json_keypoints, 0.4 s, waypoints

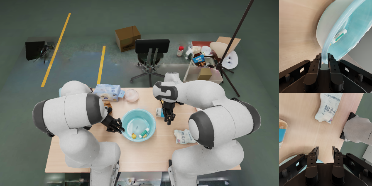R 274 -145 154, -56 -2 -83, -77 -36 53, 35. L 214 162 93, -30 -72 -62, 38 -69 62, 15. Camera -163 33 1147, 55 2 -84, 5 -100 1
{"right": {"points": [341.2, -142.1, 253.6, 294.9, -134.6, 139.8, 252.7, -154.5, 168.9]}, "left": {"points": [250.2, 248.6, 167.8, 220.6, 149.8, 104.1, 207.3, 173.8, 82.6]}}

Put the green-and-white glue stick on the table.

{"right": {"points": [290.5, 28.5, 237.8, 282.2, 23.0, 115.0, 241.5, -10.3, 131.7]}, "left": {"points": [250.2, 248.7, 167.8, 217.9, 154.9, 99.5, 210.2, 168.7, 87.1]}}
